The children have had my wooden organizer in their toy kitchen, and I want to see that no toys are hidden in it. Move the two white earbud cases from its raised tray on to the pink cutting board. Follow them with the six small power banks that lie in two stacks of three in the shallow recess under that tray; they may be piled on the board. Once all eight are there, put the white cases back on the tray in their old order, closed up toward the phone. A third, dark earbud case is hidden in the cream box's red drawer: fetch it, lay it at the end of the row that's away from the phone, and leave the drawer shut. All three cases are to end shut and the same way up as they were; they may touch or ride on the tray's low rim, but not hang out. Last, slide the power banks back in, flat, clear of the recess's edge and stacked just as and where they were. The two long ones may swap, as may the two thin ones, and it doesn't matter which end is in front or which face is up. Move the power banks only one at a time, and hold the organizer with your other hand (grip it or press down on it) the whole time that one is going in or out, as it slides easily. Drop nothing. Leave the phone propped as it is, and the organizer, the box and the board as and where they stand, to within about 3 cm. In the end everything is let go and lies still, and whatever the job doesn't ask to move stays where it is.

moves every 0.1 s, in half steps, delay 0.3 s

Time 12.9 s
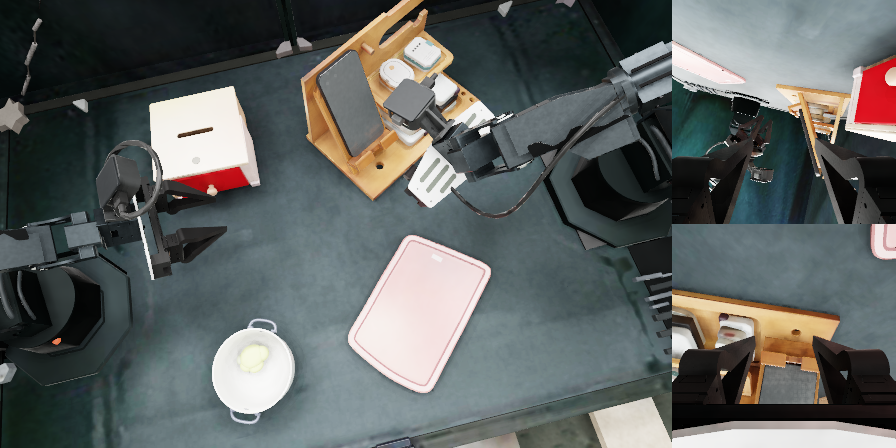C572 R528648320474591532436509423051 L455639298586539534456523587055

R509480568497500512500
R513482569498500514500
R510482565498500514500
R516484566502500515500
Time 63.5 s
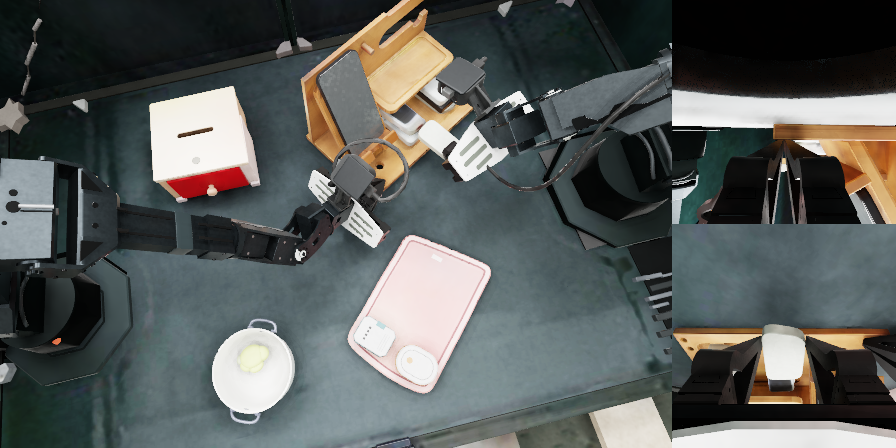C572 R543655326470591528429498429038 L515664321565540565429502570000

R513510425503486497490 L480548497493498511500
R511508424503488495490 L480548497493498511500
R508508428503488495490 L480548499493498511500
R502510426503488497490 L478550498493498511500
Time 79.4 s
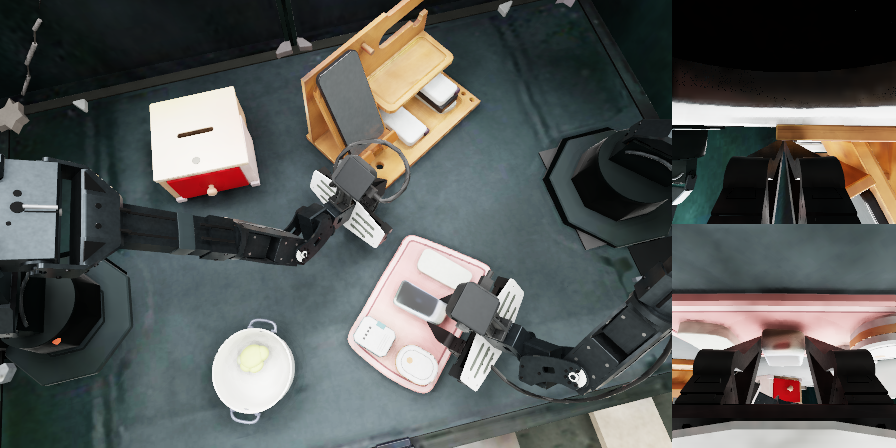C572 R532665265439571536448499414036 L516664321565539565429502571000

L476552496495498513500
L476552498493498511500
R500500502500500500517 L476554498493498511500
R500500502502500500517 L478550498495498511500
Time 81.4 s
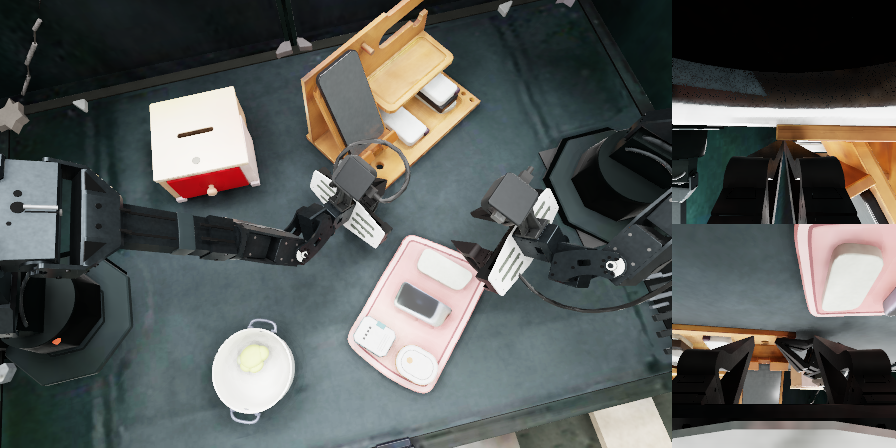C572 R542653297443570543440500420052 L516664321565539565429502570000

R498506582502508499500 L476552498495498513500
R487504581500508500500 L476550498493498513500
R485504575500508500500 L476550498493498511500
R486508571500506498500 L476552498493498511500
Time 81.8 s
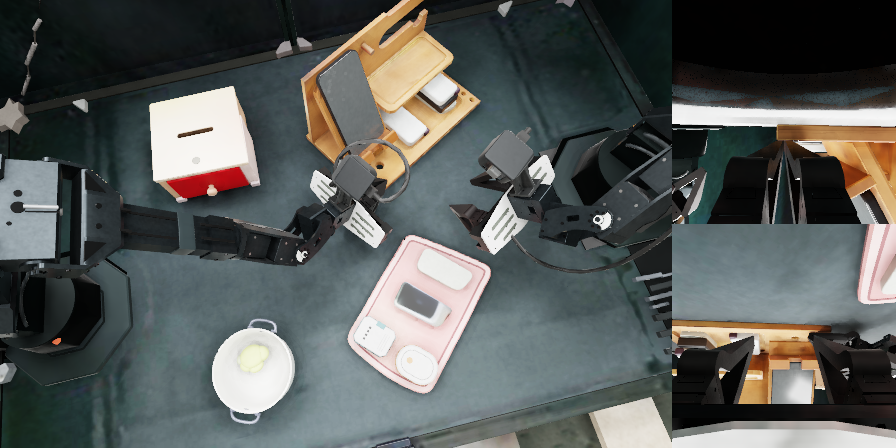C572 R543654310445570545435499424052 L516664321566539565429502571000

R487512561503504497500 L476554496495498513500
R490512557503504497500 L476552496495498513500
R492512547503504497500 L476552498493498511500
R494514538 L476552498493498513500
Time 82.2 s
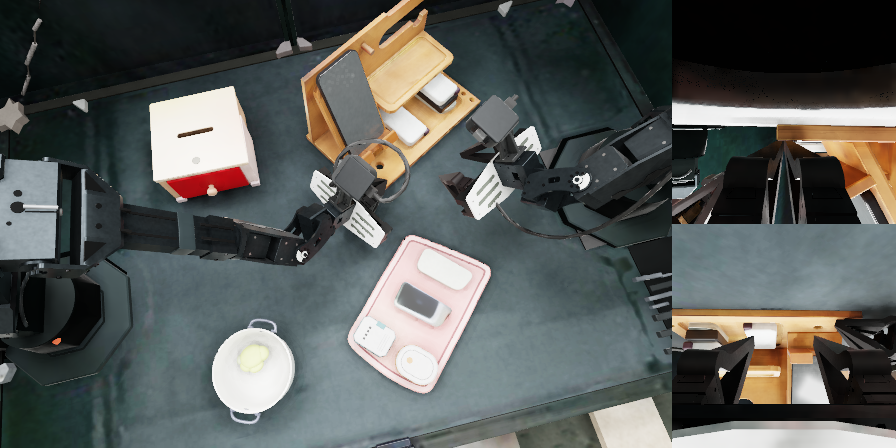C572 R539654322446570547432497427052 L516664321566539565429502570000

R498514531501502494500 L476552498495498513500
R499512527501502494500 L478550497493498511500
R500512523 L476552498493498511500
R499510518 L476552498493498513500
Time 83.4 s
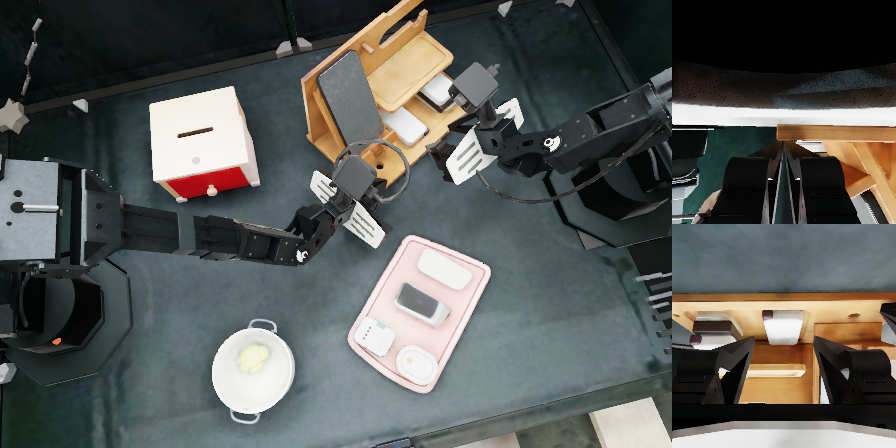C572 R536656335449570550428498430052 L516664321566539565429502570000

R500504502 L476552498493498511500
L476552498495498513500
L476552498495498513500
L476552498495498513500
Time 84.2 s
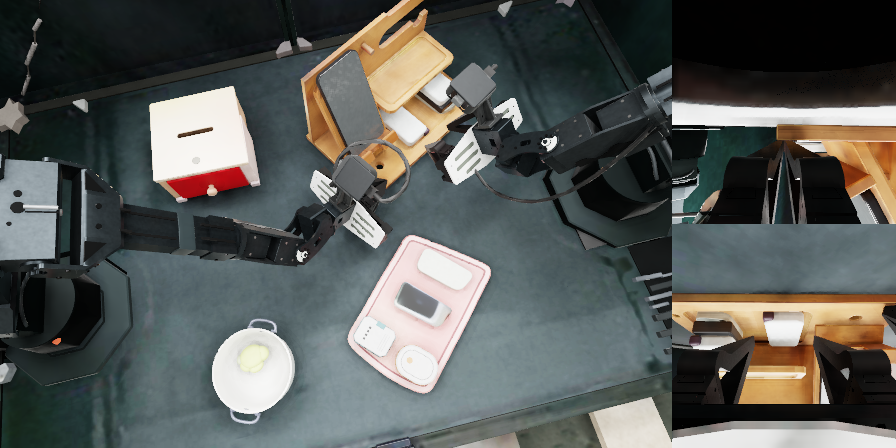C572 R536656336449570550429499430052 L516664321565539565429502570000

R476518531 L476552498495498513500
R477518525 L476552498493498511500
R479518519 L476550498493498511500
R481518520 L476552498493498511500
R483516518 L476552498495498513500
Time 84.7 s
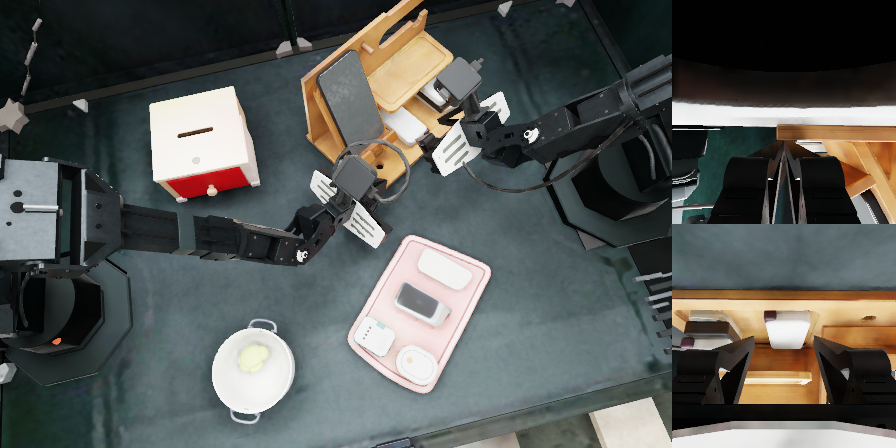C572 R532659340450570551428500430052 L516664321565539565429502570000

R489510510 L476552496495500513500
R492508506 L476550498495498511500
R493508504 L476552498493498511500
R494510507 L476552498493498513500
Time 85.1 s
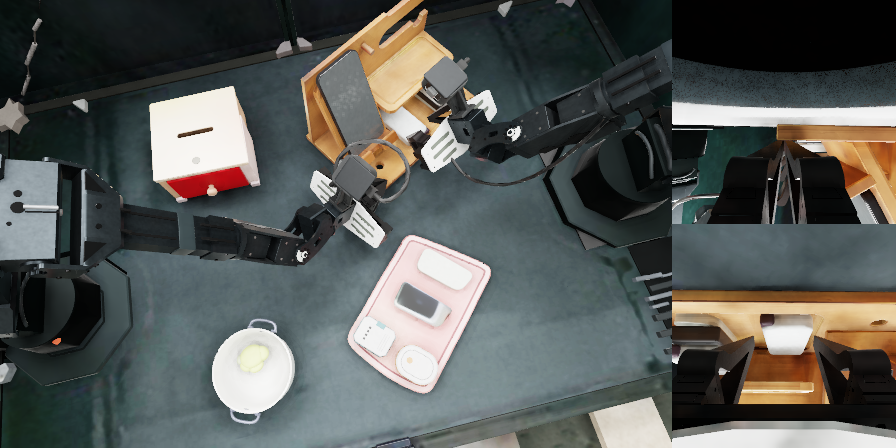C572 R529662344450570551429500430052 L516664321565539565429502570000

R494510507 L476552498493500513500
R494510507 L476552496493498511500
R494508507 L476552496495498513500
R495504505 L476552496495498513500
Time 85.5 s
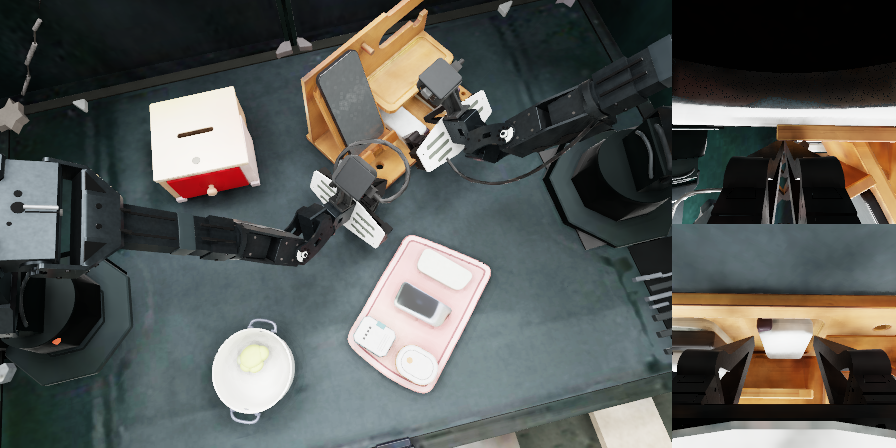C572 R528664344450570550429500430052 L516664321565539565429502570000

L476552498493498511500
L475552500493498511500
L476552498493498511500
L476552496495500511500
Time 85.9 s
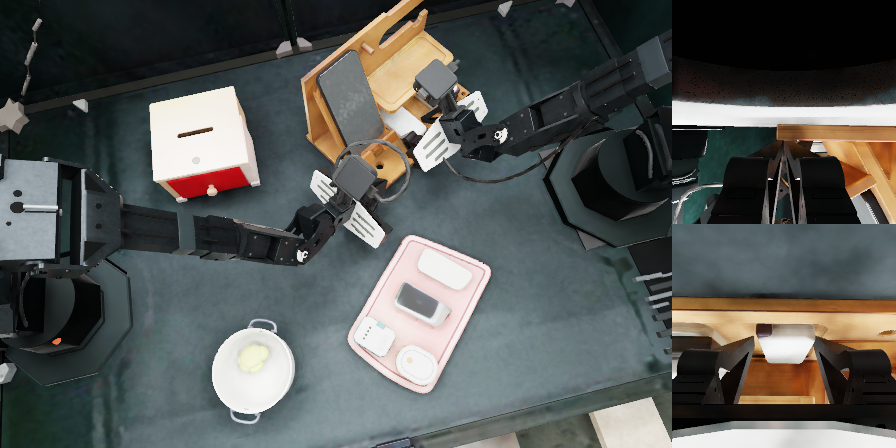C572 R527665345450570550429500430052 L516664321565539565429502570000

L476550496495500511500
L476550496495498513500
L476550498493498513500
L474552497493498513500
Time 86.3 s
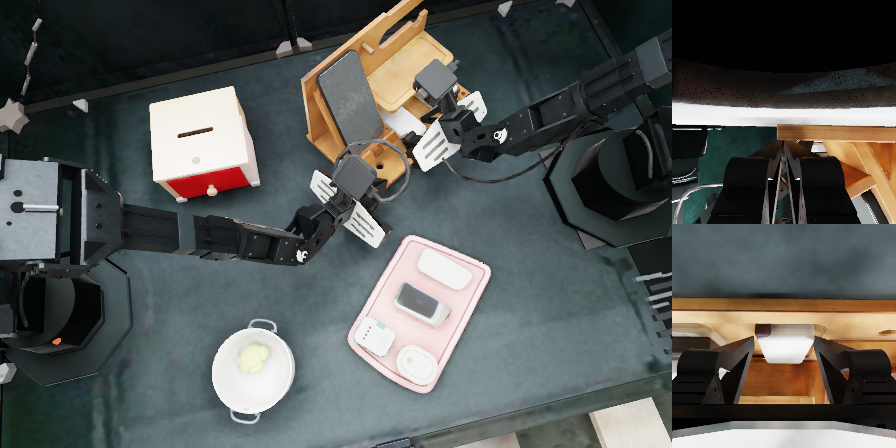C572 R527665345450570550429500430052 L516664321566539565429502571000

L476554498493498513500
L476554498493498513500
R502500500502502500483 L476554496493498513500
R502500500502502500483 L476554496493498513500
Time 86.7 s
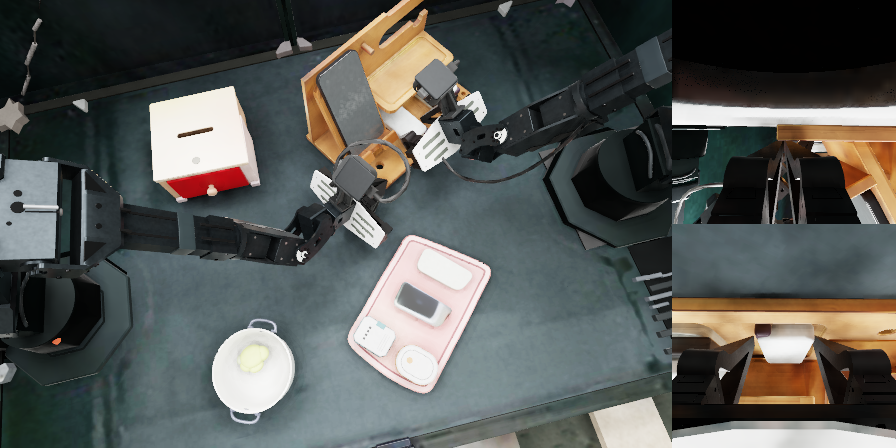C572 R527665345450570550429499430052 L516664321566539565429502571000

R500500500500500500490 L476552496493498511500
R500502498500498500490 L476550498493498511500
R500502498500500500490 L476550498495498513500
L476550498495498513500
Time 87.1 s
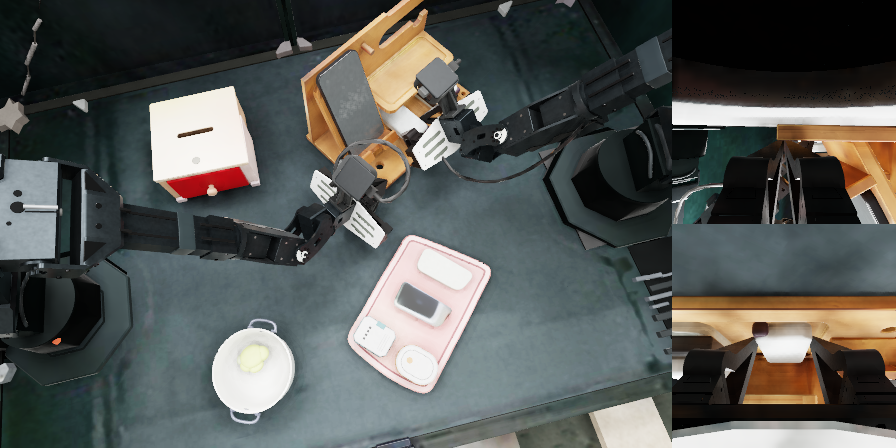C572 R527665346450570551428499431046 L516664321566539565429502571000

L476552498493498511500
L476552498493498511500
L476552498493498511500
L476550498495498511500
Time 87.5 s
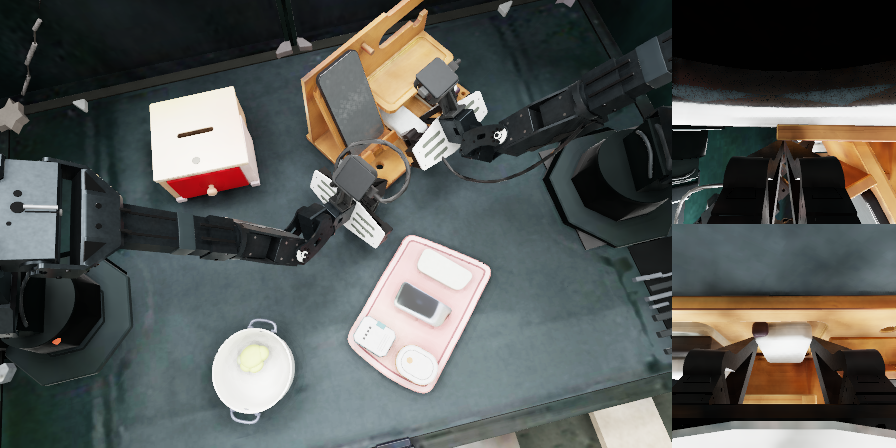C572 R527665346450570551428499431046 L516664321566539565429502571000

L476550496495498513500
L476550498495498511500
L475550500493498511500
L476552498493498511500
R500490500 L476552498493498511500
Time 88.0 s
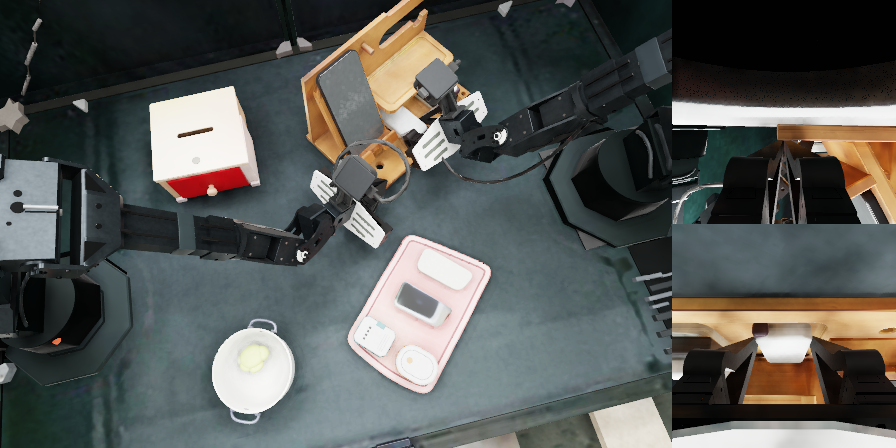C572 R527665346450570551428499431046 L516664321565539565429502571000

R500478500 L476552496495500513500
R512474493 L476552496495500513500
R523472483500500500490 L476552496495500513500
R540480465 L476552496493498513500
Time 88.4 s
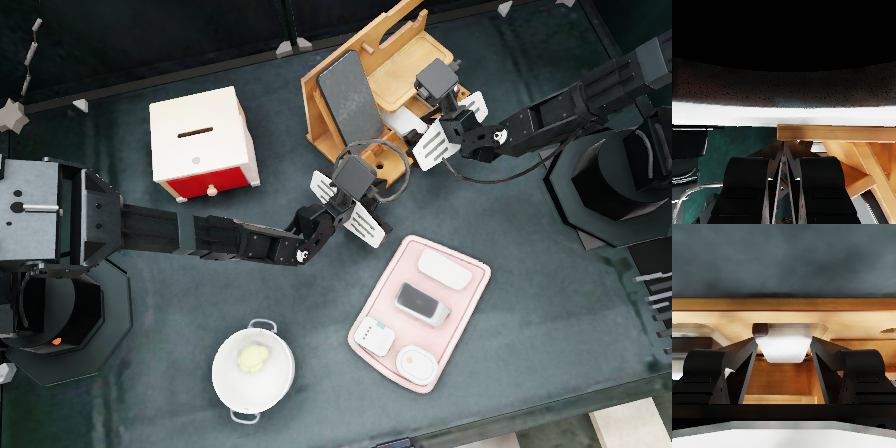C572 R527665346451570551428500431046 L516664321565539565429502570000

R548488450 L476552496495498511500
R554492444 L476554496495498513500
R554496442 L475552500495498513500
R553492439 L476550498493498511500
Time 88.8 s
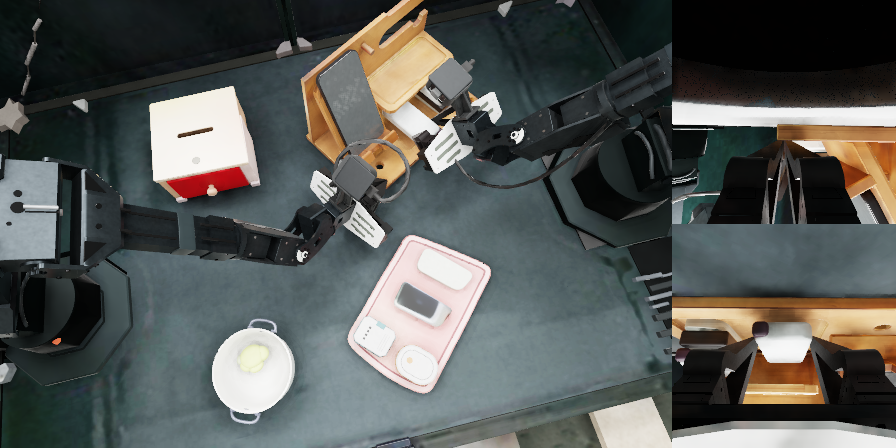C572 R533662342452571552427501431046 L516664321565539565429502570000

R549488436500498502490 L476550496493498511500
R535490453 L476552498493500513500
R517482449498494501490 L476552498493498513500
R507474440498492501490 L476552498493498511500
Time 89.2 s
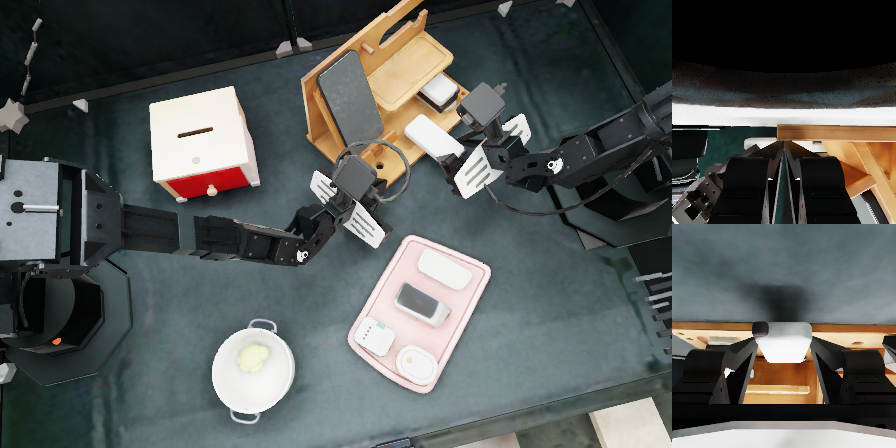C572 R542661331451570551428501430046 L516664321565539565429502570000

R498466425497488503490 L476552496493498511500
R493474445497492503490 L476552496495498511500
R494476443498492501490 L476552498495498513500
R496474433500490502490 L476550498495498511500
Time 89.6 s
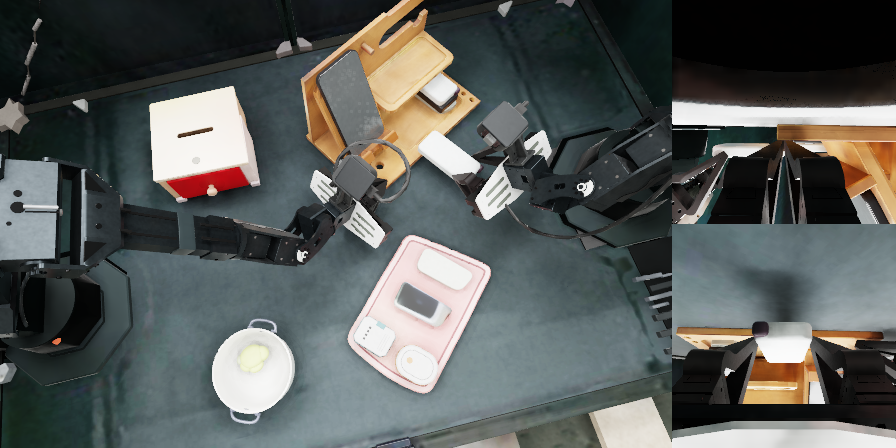C572 R546659322449571549431500428046 L516664321566539565429502570000

R496472420500486502490 L476550498493498511500
R495478416500486500490 L475550500493498511500
R493486416500488500490 L476550498493498513500
R490490417500488500490 L476552496495500513500
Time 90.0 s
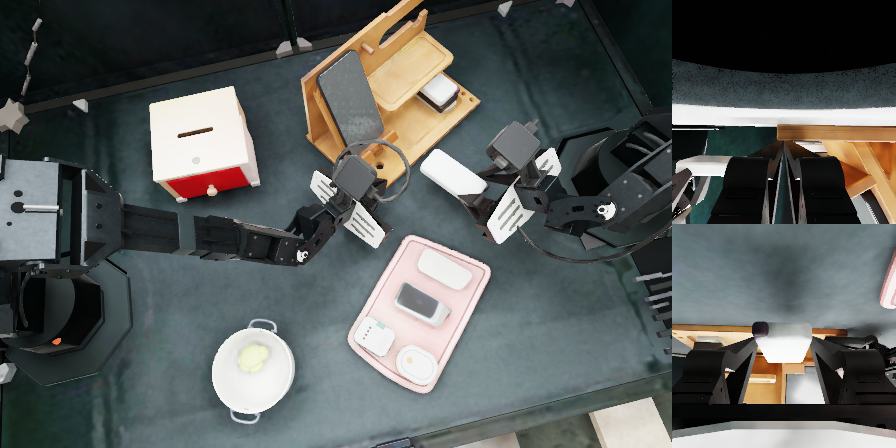C572 R547655311446571546434499424046 L516664321566539565429502570000

R489494415500486500490 L476552496495500513500
R485496412498486501490 L476552496493498513500
R485496414498488501490 L476554496493498513500
R486508424498490501490 L476552498493498511500
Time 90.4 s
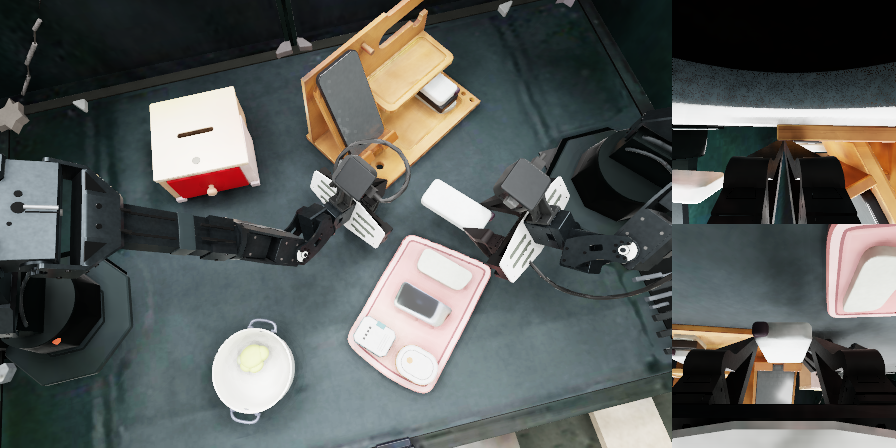C572 R546653298443571542441500420046 L516664321565539565429502570000

R488516441498494501490 L476552498493498511500
R489520454500494502490 L476552498495498513500
R487516462498494501490 L476552498495498513500
R489508468497494503490 L476550498495498511500
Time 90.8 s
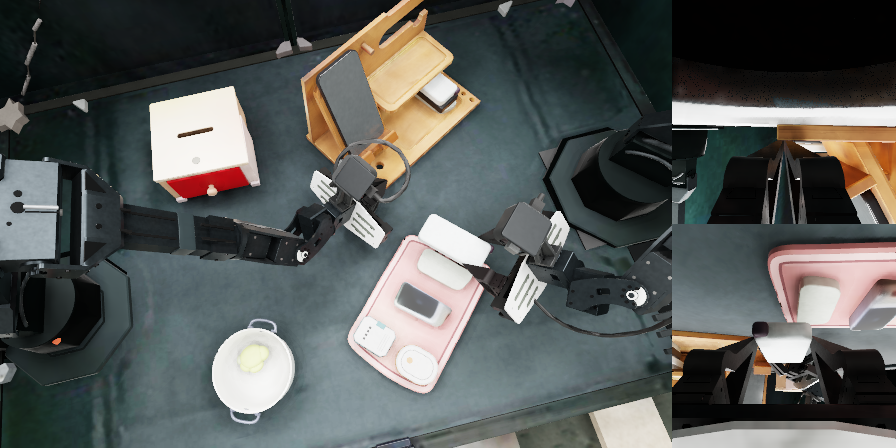C572 R545654285441571538446500416046 L516664321565539565429502570000

R489508477 L476552498493498511500
R490510483 L476550498493498511500
R491510485 L476550498493498511500
R491508487 L476552498495500513500
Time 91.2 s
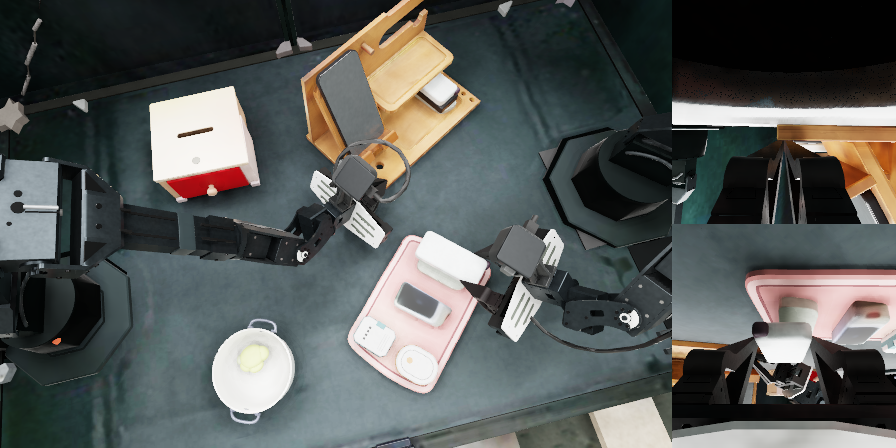C572 R544658280440571537448501415046 L516664321565539565429502570000

R493508488 L476552498495500513500
R493508488 L476552496493500513500
R493508488 L476552496493498511500
R492504490 L476554496493498513500
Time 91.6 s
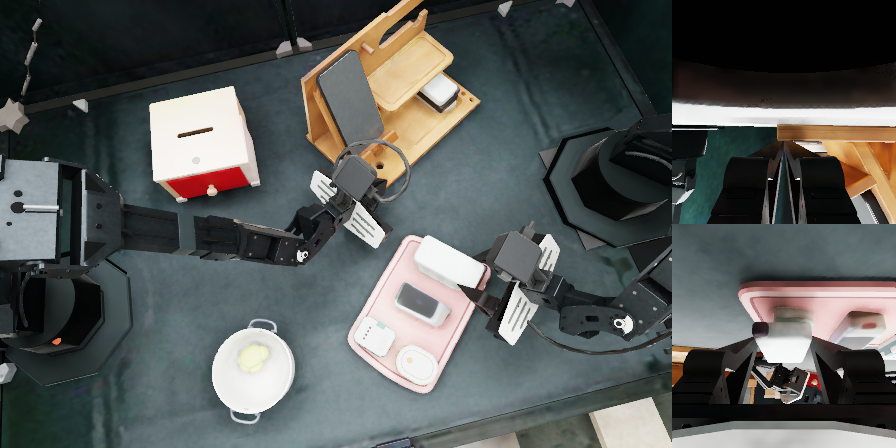C572 R544660279440571537448500415046 L516664321566539565429502570000

R494500490 L476554496495498513500
R496500491 L474552497495498513500
R496500491 L476552498493498511500
R496500491 L476552498493498511500
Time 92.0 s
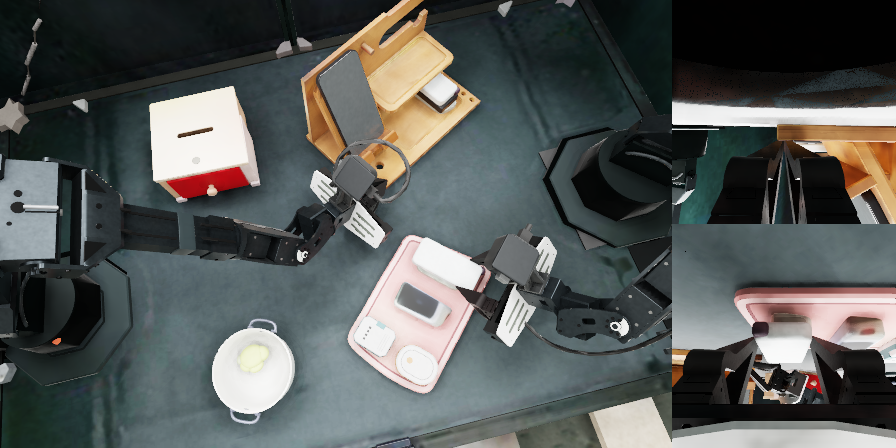C572 R543662279439570537448500415046 L516664321566539565429502571000

R496500491 L476552498493498513500
R496500493 L476552496495498513500
R497500495 L476552496495498511500
R497500495 L476552498493498513500
L475550500493498511500
L476552498493498511500
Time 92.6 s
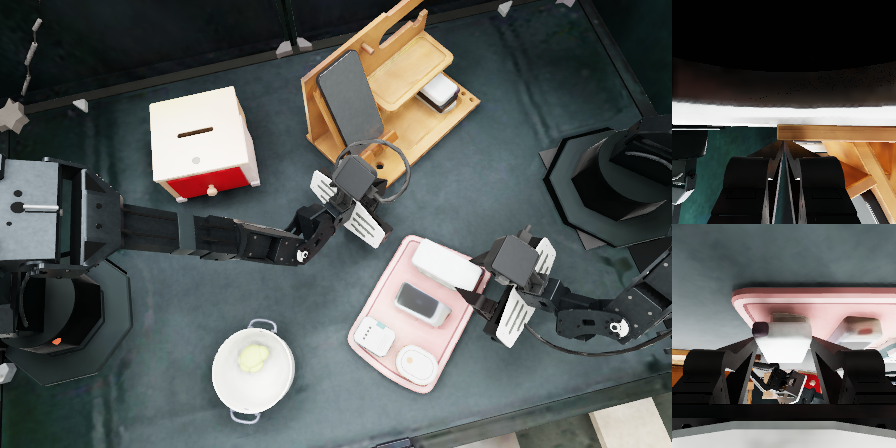C572 R543662279439570537448499414046 L516664321566539565429502570000

L476554496493498513500
L476552496493500513500
L476552496495500513500
R500500500500500500514 L476552496493498513500
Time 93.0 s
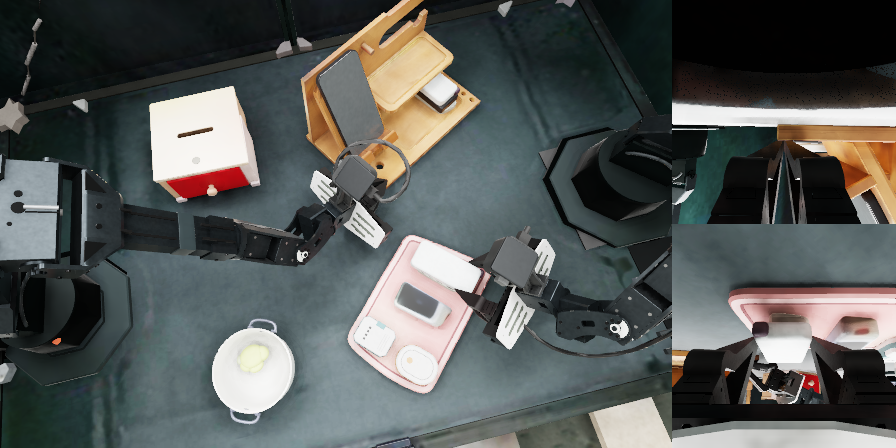C572 R543662278439570536448499414046 L516664321566539565429502570000

R500498500500500500509 L474554496495498513500
R497470495498500500507 L476550496495498511500
R494440490498502501500 L474554497493498513500
R502426517494504499500 L473554499493498513500
R511430544493508494500 L476552498493498513500
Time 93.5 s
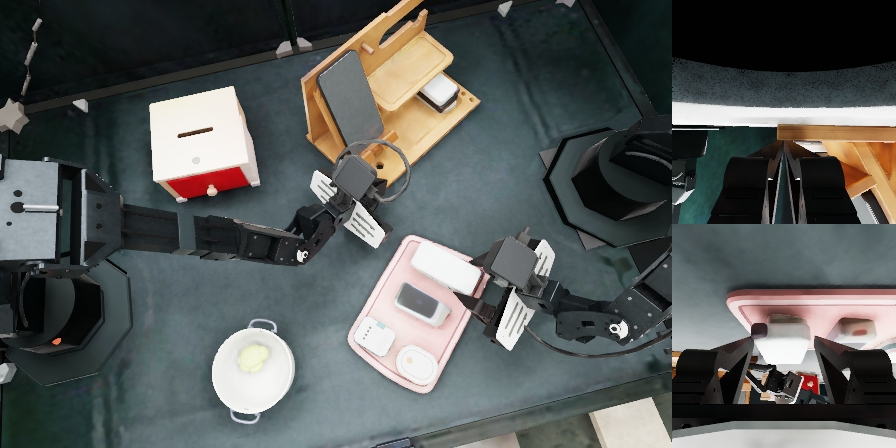C572 R543662278439571536449499414054 L516664321566539565429502570000

R517456570490512489500 L476552496493498511500
R521484586489516485500 L476554496493500513500
R520498577489514485500 L476552496495500513500
R517502581489514485500 L476552496495498513500
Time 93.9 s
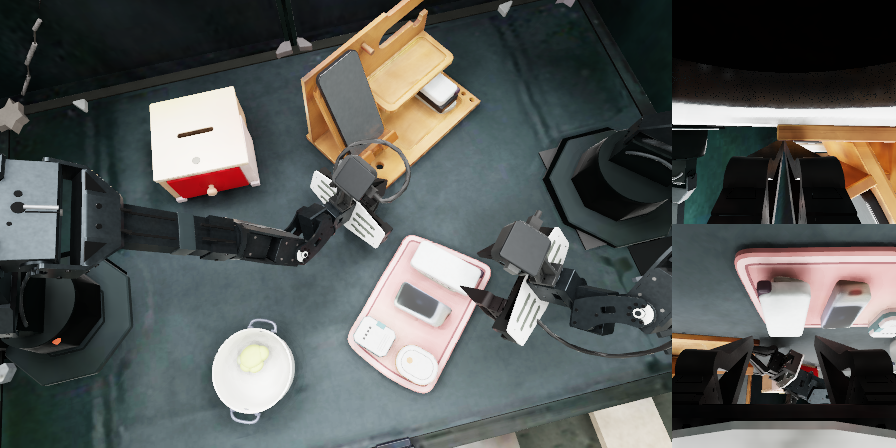C572 R543651280441573534448497415054 L516664321566539565429502570000

R516504583487512484500 L474554496495498513500
R513506578489512485500 L476552498493498511500
R509506579491510487500 L476552498493498511500
R504508582493510488500 L476552498495498513500
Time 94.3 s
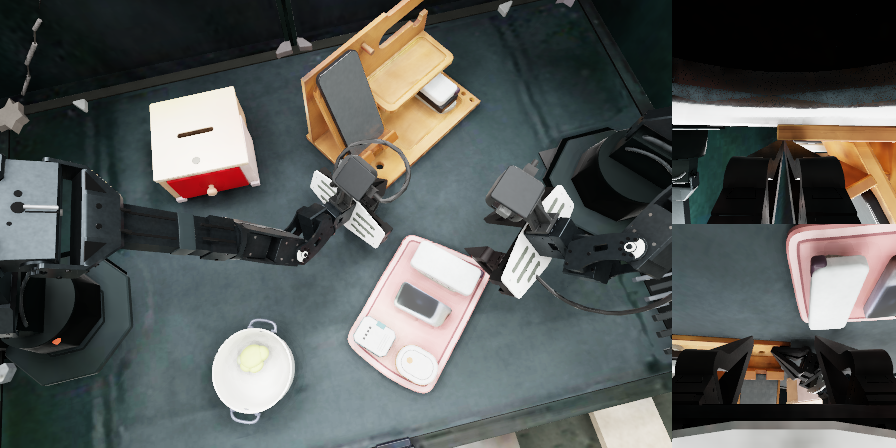C572 R546650293450580533441497419054 L516664321566539565429502571000

R503508577492510490500 L474554497495498513500
R499510578494510492500 L476550498495498511500
R494512579494506492500 L476550498493498511500
R494510573496506493500 L475552500493498511500
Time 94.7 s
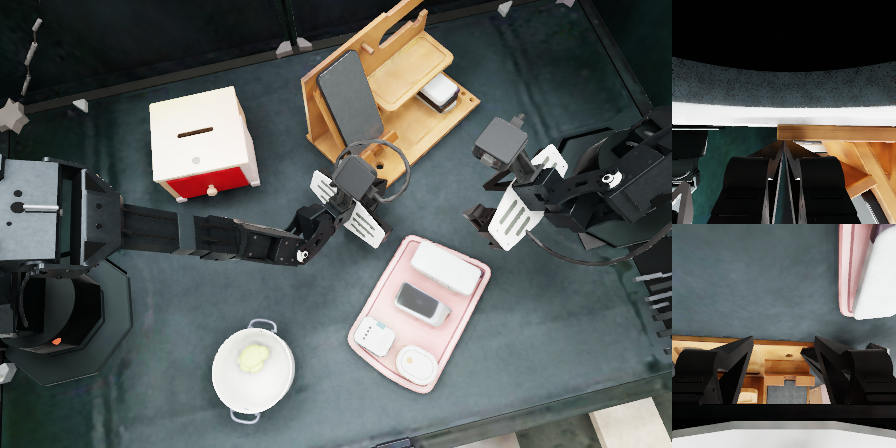C572 R547650306458586531437497423054 L516664321566539565429502570000

R489508576494508492500 L476550498495498511500
R483506574493506494500 L476552496495500513500
R480502571493508496500 L476552498495498513500
R484502572495508497500 L476550498493498511500
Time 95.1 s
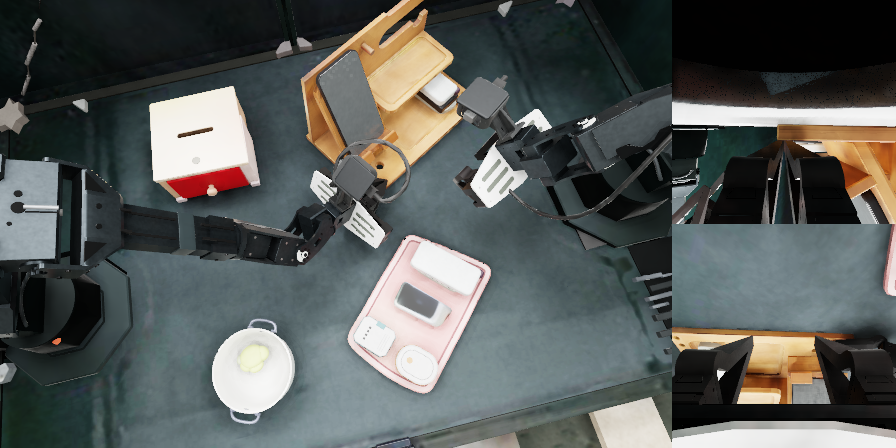C572 R545651319463588529434497425054 L516664321566539565429502570000

R491504574495506495500 L476552498493498513500
R496504573495508495500 L476552498495498513500
R506504567495508495500 L476552496495500513500
R514506557495506495500 L476552498493498511500
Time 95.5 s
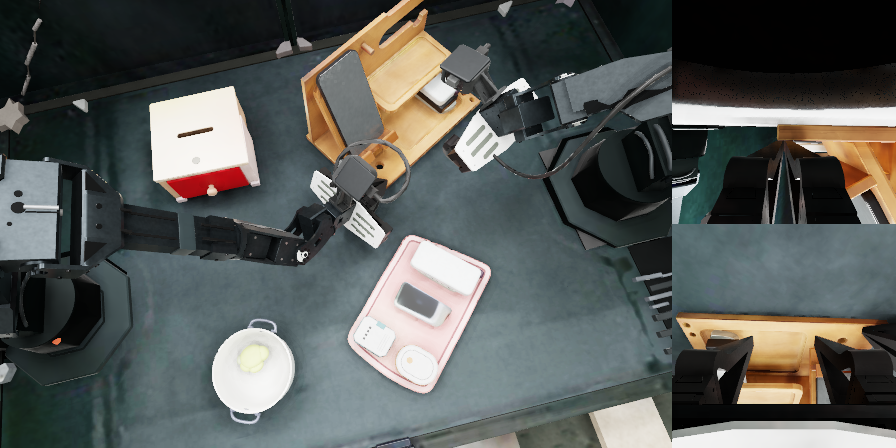C572 R543652332467590528432498427054 L516664321566539565429502570000

R516508550495504497500 L474554497493498513500
R514506541497504497500 L476552496493498513500
R510506534 L476550498495498511500
R506504518 L476552498493498513500
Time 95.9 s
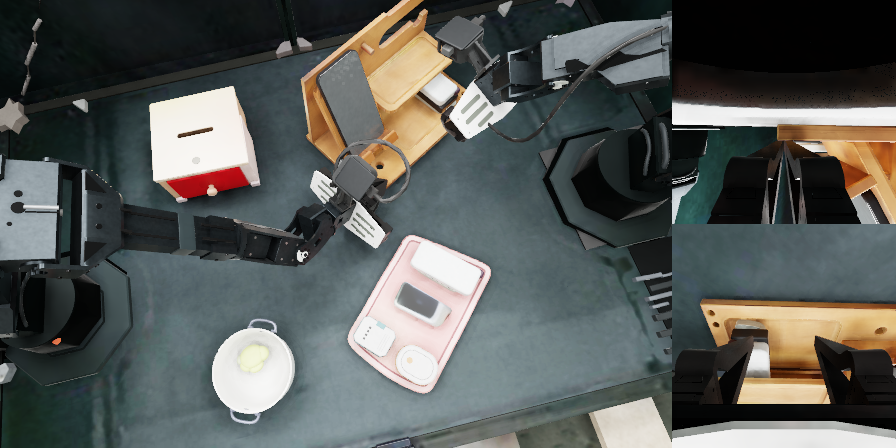C572 R544653343472592527430499429054 L516664321566539565429502570000

R504504516 L476550498493498511500
R502502515498500500500 L476552498493498513500
R504502516 L476552498495498513500
R504502516 L476552496493500513500
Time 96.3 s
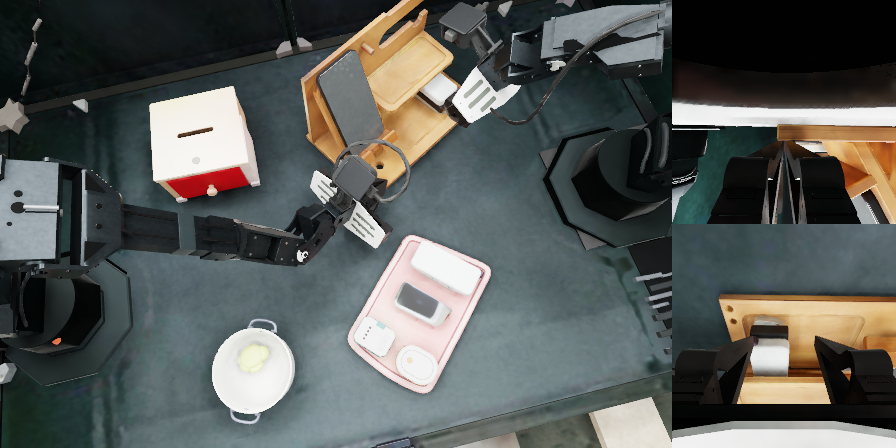C572 R546653349473593527429499430054 L516664321565539565429502570000

R502500515498502500500 L476552498493498511500
R502500515 L474554497493498513500
R502500515 L476552496495498513500
R501500513 L476554496495498513500
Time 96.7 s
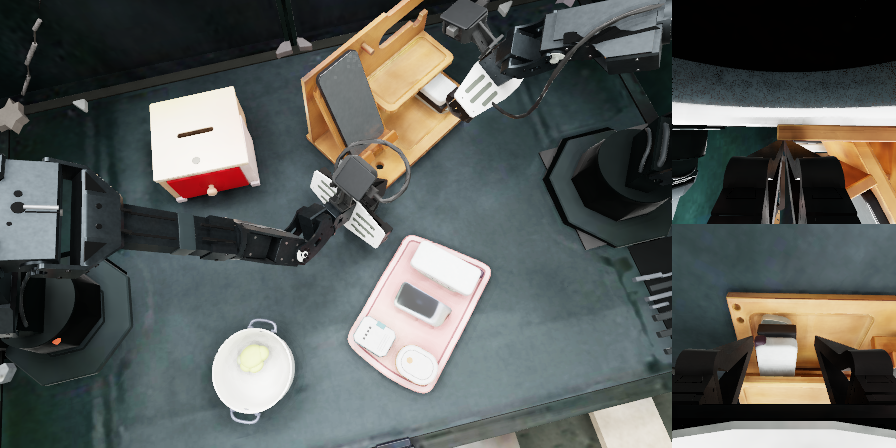C572 R547654351474593526429500430054 L516664321565539565429502570000

R498500508 L476552498493498511500
R497498505 L475550500493498511500
R495498503 L476550498493498511500
R497498503 L476552496495500513500
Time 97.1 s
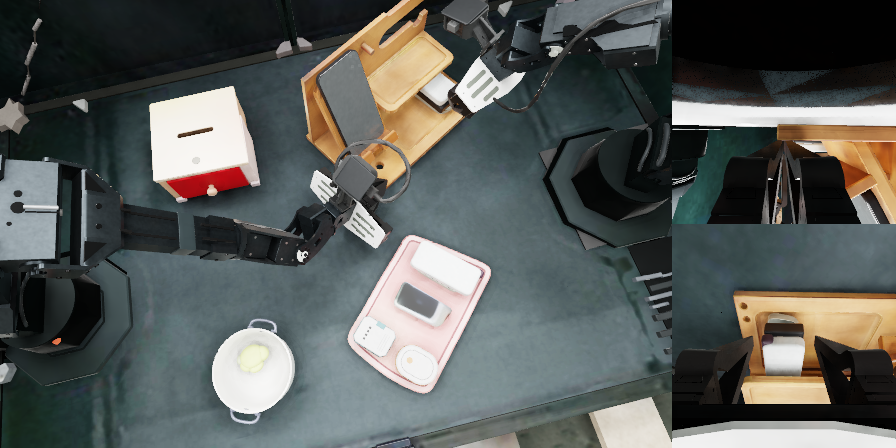C572 R548654353474593526429500430054 L516664321565539565429502570000

R497498503 L476552496495500513500
L476552496495500511500
L476552496493498511500
L476552496493498511500
L476550498493498511500
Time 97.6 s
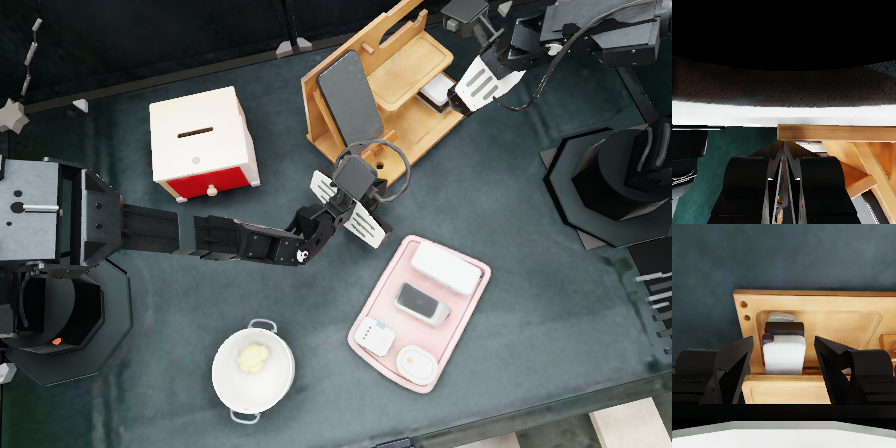C572 R548654353474593526429499430054 L516664321566539565429502571000

R486504515 L476550498493498513500
R475508527 L476552498493498513500
R478506523 L474552497493498513500
R483510518 L476554498493498513500
R483512516 L476554496493498513500
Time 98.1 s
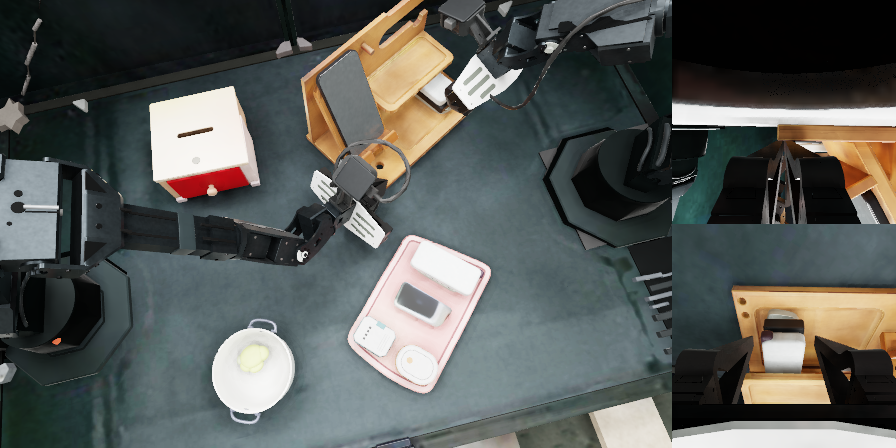C572 R546654355474593525429499430054 L516664321566539565429502571000

R486516515 L476554496493498513500
R488514514 L474552496493498513500
R491512510 L476552498493498511500
R494510509 L475552500495498511500
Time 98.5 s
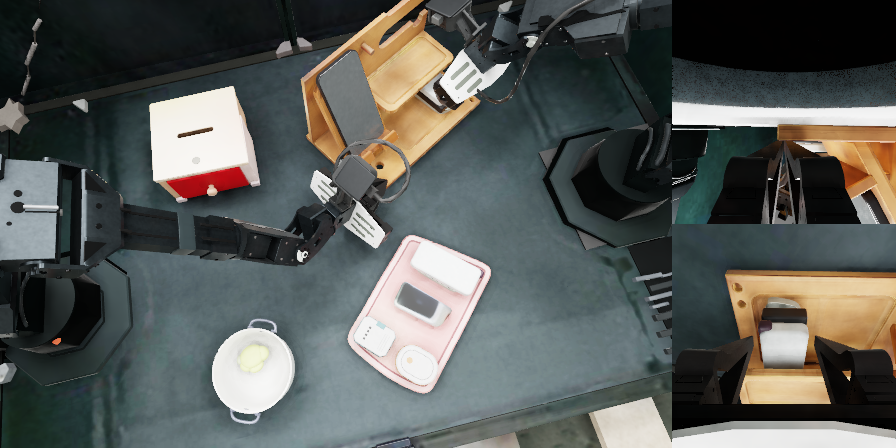C572 R543656358474593525429499430054 L516664321566539565429502571000

R494510507 L474552497495498513500
R494510507 L476552498495498513500
R494508507 L476552498495498513500
R497506505 L476552498493498511500
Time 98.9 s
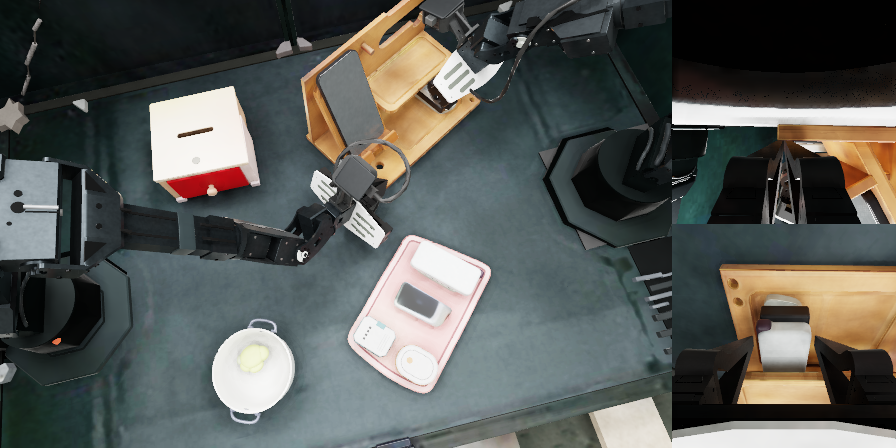C572 R541659360474593525428499430054 L516664321566539565429502571000

R497502503 L474552497493498511500
L476550498493498511500
L476552496495498513500
L475552500495498513500
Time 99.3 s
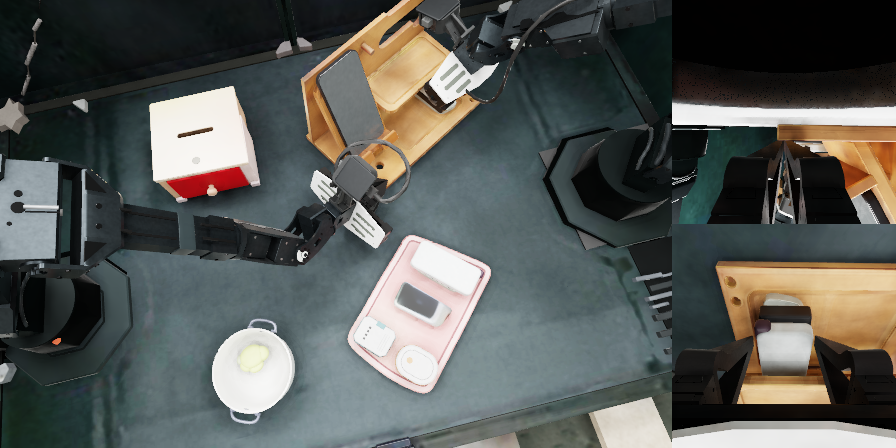C572 R541660361474593525429499430054 L516664321566539565429502571000

L476552498495498513500
L474552497493498513500
L476552498493498511500
L476554498493498511500
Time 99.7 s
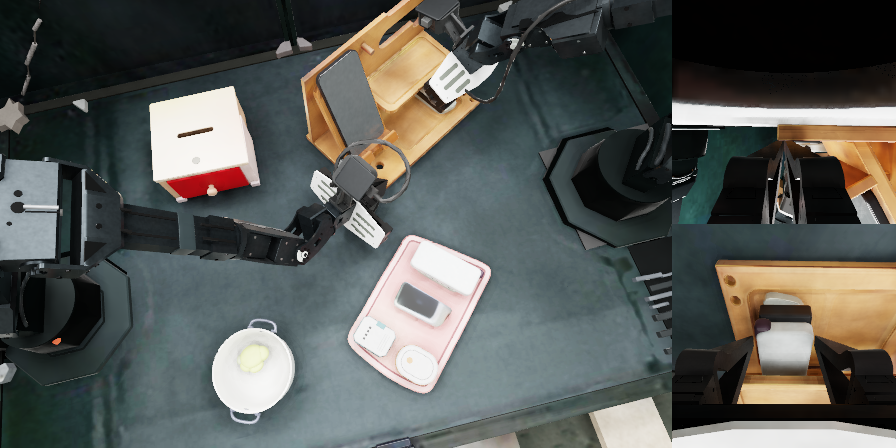C572 R540660361474593525429499430054 L516664321566539565429502571000

L476552498493498511500
L476550498495498511500
R500500500500502500481 L476550498495498513500
R502498500500502500481 L474552496495498513500
R500492500500502500489 L474552497493498513500
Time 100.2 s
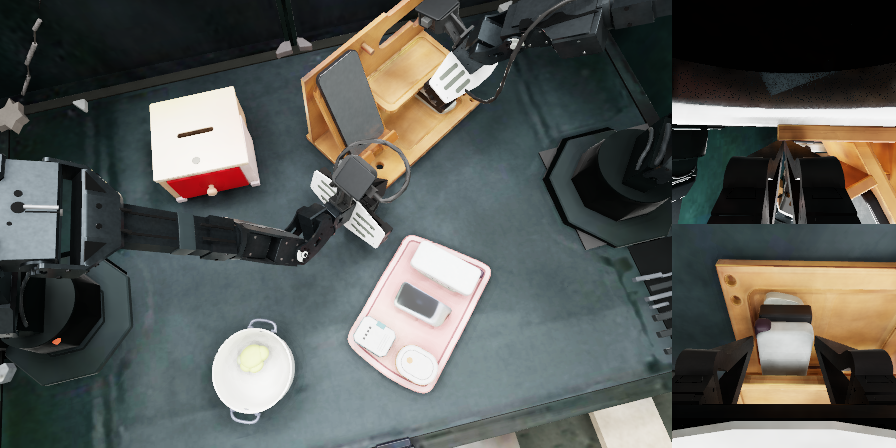C572 R540660361474593526429499430054 L516664321566539565429502571000

R500484498500500502490 L476552498493498511500
R500484500500500502490 L476552498493498511500
R498488500500500502490 L476552498493498513500
R498494501 L476552496495498513500
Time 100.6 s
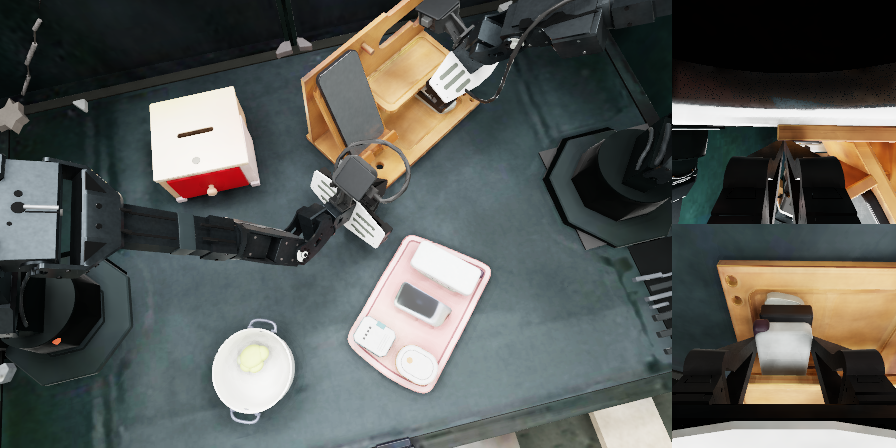C572 R541660361475593526428500430046 L516664321566539565429502571000

R498494501 L474554496493498513500
R498494501 L474554497493498513500
R498496501 L474554497493498513500
R498494501 L476552498493498511500
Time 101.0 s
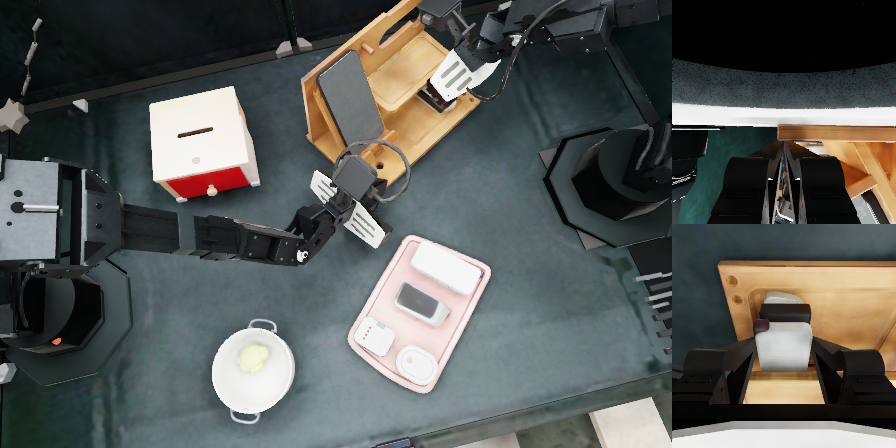C572 R541659361475593525428499431046 L516664321566539565429502571000

L476552498493498511500
L476552498493498513500
L476552496495498513500
L474552496493498513500
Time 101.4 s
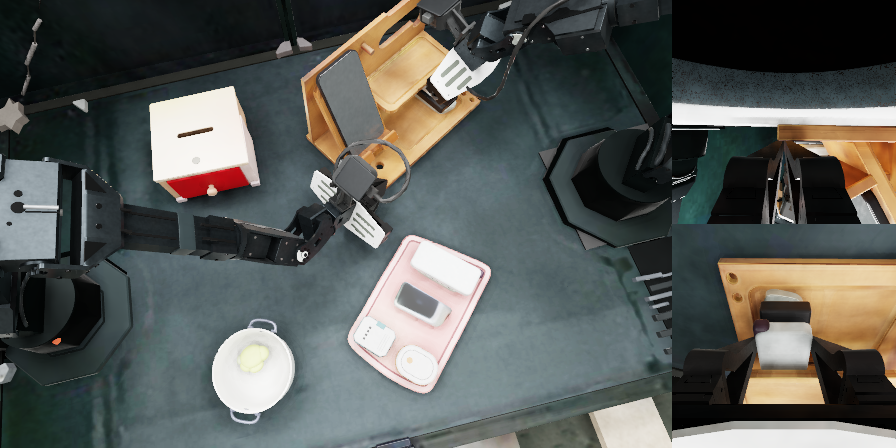C572 R541658361474593525428499430046 L516664321566539565429502571000

L474552497493498513500
R522502479 L476552498493498511500
R544502458499500496490 L474554497495498513500
R541506461 L476554498495498513500
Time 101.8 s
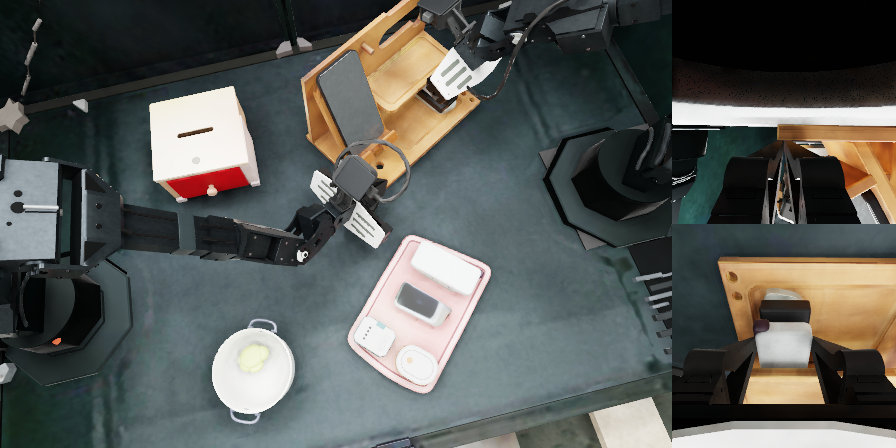C572 R541658361474593525428499430046 L516664321566539565429502571000

R530510446 L476552498495498511500
R526510430 L475550500493498511500
R523508434 L475550500493498511500
R512510429 L476552498495498513500
